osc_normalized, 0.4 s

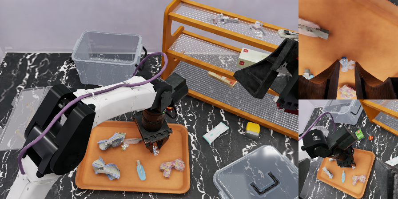R 261 -205 362, 88 43 -21, 28 -82 -49, 92. L 320 -19 17, 15 6 -99, 42 -91 0, 20. Camera -115 -3 734, 65 0 -76, 1 -100 0

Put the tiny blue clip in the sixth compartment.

[0.000, 0.000, 0.000, 0.000, 0.000, 0.000, -1.00, 0.005, -0.002, 0.180, 0.007, -0.007, 0.011, 0.70]
